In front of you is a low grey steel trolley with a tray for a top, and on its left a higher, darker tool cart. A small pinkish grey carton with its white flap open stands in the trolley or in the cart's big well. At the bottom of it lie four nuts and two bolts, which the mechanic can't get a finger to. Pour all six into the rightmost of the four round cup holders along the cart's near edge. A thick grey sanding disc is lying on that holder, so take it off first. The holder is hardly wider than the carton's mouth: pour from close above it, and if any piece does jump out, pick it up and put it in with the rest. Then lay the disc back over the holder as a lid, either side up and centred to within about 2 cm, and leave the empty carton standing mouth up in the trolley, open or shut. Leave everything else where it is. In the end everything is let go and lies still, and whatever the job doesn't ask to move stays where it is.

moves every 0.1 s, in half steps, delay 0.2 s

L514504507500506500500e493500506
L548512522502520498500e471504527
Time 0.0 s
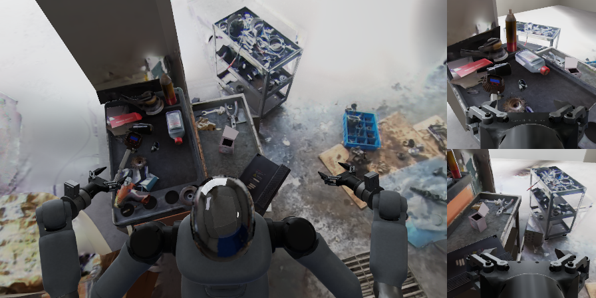C562 R609754369466560572591501542102e612717227 L385749362533556576592500461102e387721220

L597526540503538495500e446506553
L639538544503554495500e426502580
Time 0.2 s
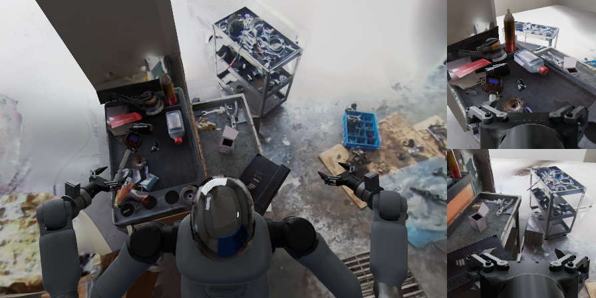C562 R609754369466560572591501542102e612717227 L388750363536556575590499457102e385721221

L669550532502568498500e415496605
L680558507500578498500e413486624
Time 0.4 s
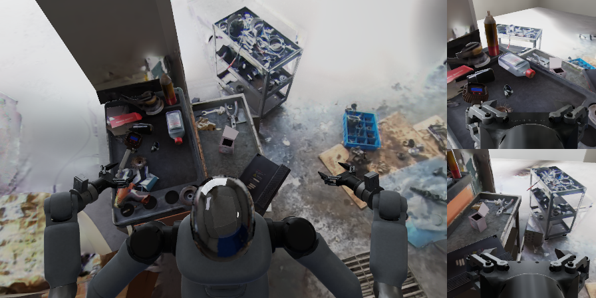C562 R609754369466560572591501542102e612717227 L403754369552554566579499439102e377721230

L675566475498582500500e418474637
L650574446495582505500e431462641
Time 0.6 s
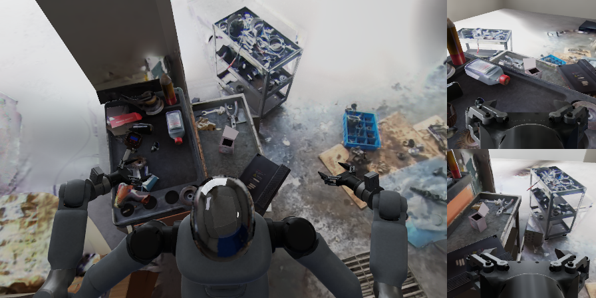C562 R609754369466560572591501542102e612717227 L422760370569553549559499419102e368720242

L615578421492578510500e447452637
L575574413490570512500e463446625
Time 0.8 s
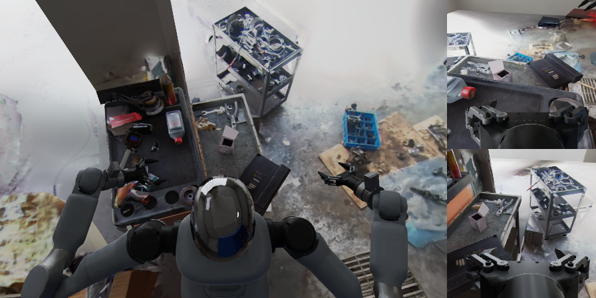C562 R609754369466560572591501542102e612717227 L439767364579555526532499405102e361716257

L539562417489558513500e477448606
L512548434490542512500e487456579
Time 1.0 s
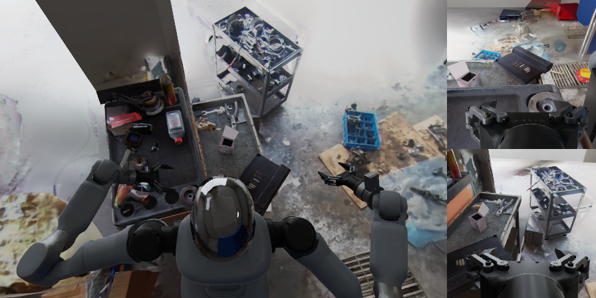C562 R609754369466560572591501542102e612717227 L448775355581559503506496400102e357711270

L501530461495524507500e494472544
L498512484498510502500e498488517
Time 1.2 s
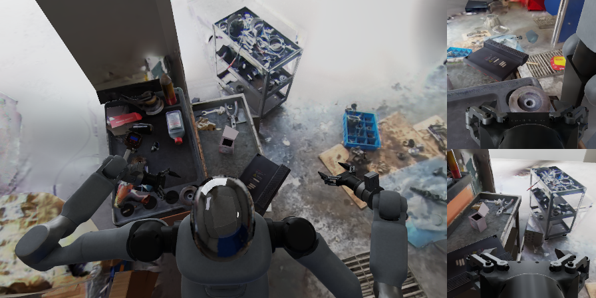C562 R609754369466560572591501542102e612717227 L450779348577562488490493401102e355707278

L497504495
hold
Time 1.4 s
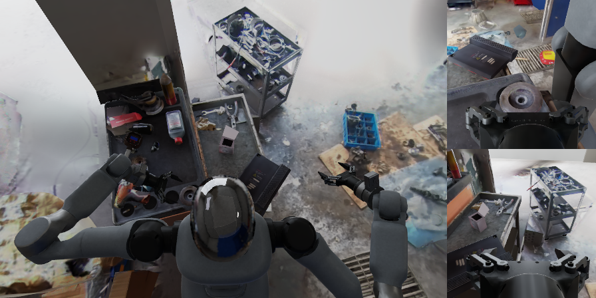C562 R609754369466560572591501542102e612717227 L450781346576563485487492401102e355705280

hold
hold
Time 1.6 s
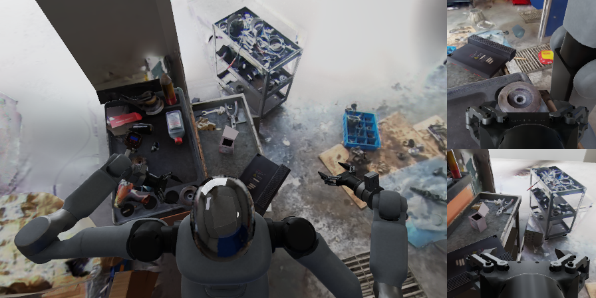C562 R609754369466560572591501542102e612717227 L450781346576563484486492401102e355705281

L502510502
L506516501
L512530499
L516540500
